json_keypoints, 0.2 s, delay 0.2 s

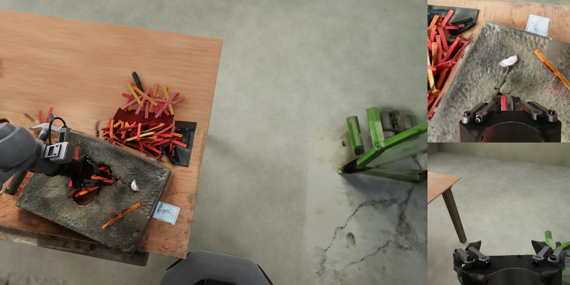R 294 -448 247, 75 30 -59, 37 -93 0, 90. L 317 377 23, 3 -43 -90, -99 -14 4, 17. Camera 161 41 876, 36 6 -93, 16 -99 0
{"right": {"points": [203.9, -484.5, 318.1, 273.6, -397.3, 247.7, 314.2, -499.3, 247.2]}, "left": {"points": [313.4, 428.9, 131.3, 298.3, 374.3, 23.9, 335.0, 379.6, 22.5]}}

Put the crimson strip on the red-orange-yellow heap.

{"left": {"points": [313.9, 428.7, 129.5, 307.0, 375.6, 21.6, 326.8, 378.5, 20.8]}}
